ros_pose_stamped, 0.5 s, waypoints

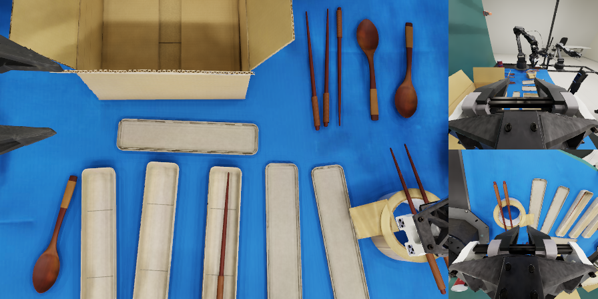R -116 -260 136, -8 15 -98, -23 96 17, 15. L -3 180 299, -1 -100 -1, -100 1 3, 61. Camera -135 12 681, 21 -2 -98, 1 -100 2
right_pose: {position: {x: -0.1160, y: -0.2603, z: 0.1362}, orientation: {x: 0.119, y: -0.989, z: -0.080, w: 0.033}}
right_gripper: {position: 0.0150}
left_pose: {position: {x: -0.0031, y: 0.1796, z: 0.2985}, orientation: {x: 0.510, y: -0.497, z: 0.485, w: 0.508}}
left_gripper: {position: 0.0606}

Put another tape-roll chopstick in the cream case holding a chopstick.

right_pose: {position: {x: -0.1100, y: -0.2890, z: 0.1189}, orientation: {x: 0.131, y: -0.988, z: -0.074, w: 0.031}}
right_gripper: {position: 0.0155}
left_pose: {position: {x: -0.0031, y: 0.1794, z: 0.2985}, orientation: {x: 0.510, y: -0.497, z: 0.485, w: 0.508}}
